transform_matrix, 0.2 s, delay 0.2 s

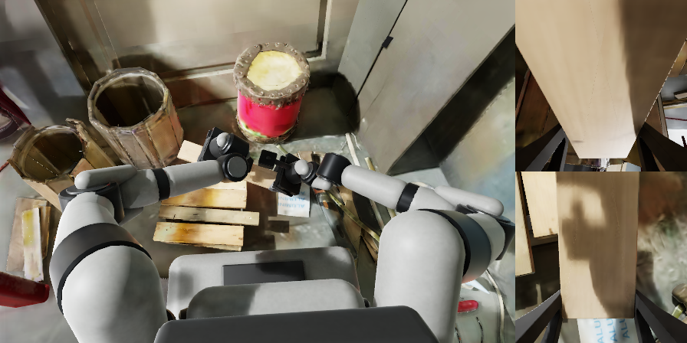R 398 -56 171, 22 50 -84, 94 -33 5, 55. L 464 143 221, 23 55 -80, -94 33 -5, 55. Camera 14 21 990, 45 -3 -89, -7 -100 0
right matrix: 0.251 0.943 0.217 0.398 0.801 -0.328 0.501 -0.056 0.544 0.049 -0.838 0.171; gripper: 0.055
left matrix: -0.239 -0.943 0.232 0.464 -0.768 0.330 0.549 0.143 -0.594 -0.047 -0.803 0.221; gripper: 0.055

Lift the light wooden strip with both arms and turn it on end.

right matrix: 0.199 0.883 0.424 0.431 0.545 -0.460 0.702 0.023 0.815 0.091 -0.573 0.220; gripper: 0.048
left matrix: -0.168 -0.882 0.440 0.505 -0.499 0.461 0.734 0.186 -0.851 -0.097 -0.517 0.344; gripper: 0.014
